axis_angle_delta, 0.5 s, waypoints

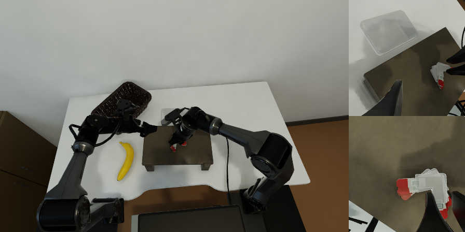R 245 -12 151, 12 16 -98, 59 -80 -6, 24. L 274 124 247, 28 -71 -65, -58 -67 47, 100. Camera -108 25 924, 52 -2 -85, -7 -100 -2

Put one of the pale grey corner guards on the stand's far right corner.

right position: 0.0 -0.1 -0.7; rotation: 0.44 0.88 -0.16 0.8; gripper: 2.4
